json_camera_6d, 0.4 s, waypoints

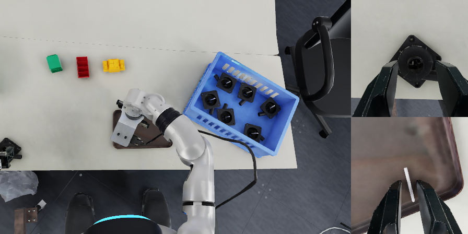R -134 10 852, -24 25 94, -90 -42 -12, 16. L -453 87 750, -17 -23 96, 98 0 18, 39. Camera 860, 18 -21 -96
{"right": {"position": [-0.134, 0.010, 0.852], "rotation": [-0.360, 0.873, -0.327, -0.900, -0.418, -0.123], "gripper": 0.016}, "left": {"position": [-0.453, 0.087, 0.750], "rotation": [0.039, -0.974, -0.225, 0.984, -0.002, 0.178], "gripper": 0.039}}

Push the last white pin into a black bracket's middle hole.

{"right": {"position": [-0.135, 0.009, 0.856], "rotation": [-0.353, 0.879, -0.320, -0.903, -0.410, -0.131], "gripper": 0.015}, "left": {"position": [-0.454, 0.089, 0.756], "rotation": [0.039, -0.975, -0.217, 0.982, -0.003, 0.188], "gripper": 0.040}}
